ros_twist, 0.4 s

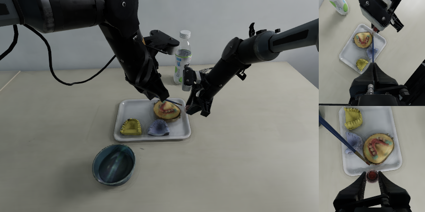R 382 -125 62, 6 44 -90, 99 -12 0, 30. L 305 1 197, 21 -21 -95, -82 -57 -6, 3. Camera -7 -18 464, 71 0 -71, -2 -100 -2

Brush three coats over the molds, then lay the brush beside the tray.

right_twist: {linear: {x: 0.000, y: 0.000, z: 0.000}, angular: {x: 0.00, y: 0.00, z: 0.00}}
right_gripper: {position: 0.020}
left_twist: {linear: {x: 0.023, y: -0.038, z: -0.067}, angular: {x: 0.00, y: -0.05, z: -0.24}}
left_gripper: {position: 0.000}
